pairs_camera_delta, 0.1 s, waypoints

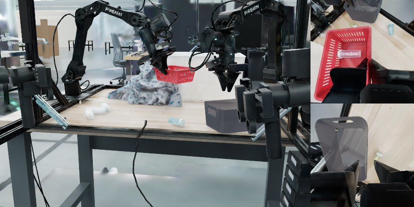R 258 -55 1094, 2 99 12, -32 -11 94, 32. L 41 -128 1231, 45 89 -7, -76 34 -56, 3. Camera 316, 0 -97 -22

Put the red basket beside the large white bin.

R: position x=+0 y=+0 z=+0 rotation rx=+0.0 ry=+0.1 rz=+0.1 grip=-1 | L: position x=+66 y=+6 z=-2 rotation rx=-0.5 ry=-15.4 rz=-3.7 grip=-3
